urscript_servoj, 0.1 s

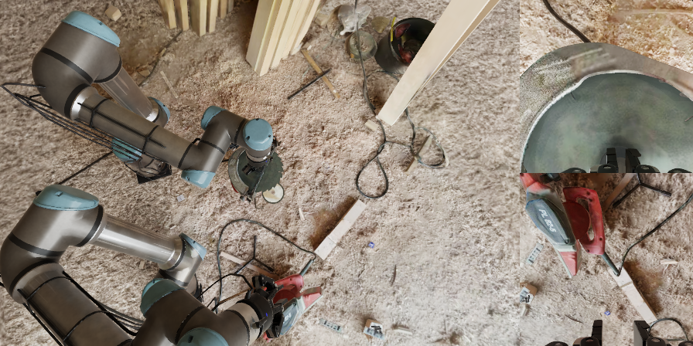R joints 44 -127 110 -96 -70 -41, 377 -344 438, 49 -2 -87, 3 100 -1, 30. L joints 48 -90 105 -105 -90 20, 441 51 229, -1 0 -100, 88 47 -1, 11. Camera 370 -195 1172, 7 22 -97, 95 -30 0
servoj([0.7687, -2.2104, 1.9163, -1.6705, -1.2281, -0.7069]) # right
rq_move(168) # right
servoj([0.8338, -1.5678, 1.8400, -1.8384, -1.5777, 0.3409]) # left
rq_move(222) # left

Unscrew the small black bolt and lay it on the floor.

rq_move(169) # right
servoj([0.8255, -1.5715, 1.8432, -1.8362, -1.5724, 0.0466]) # left
rq_move(255) # left
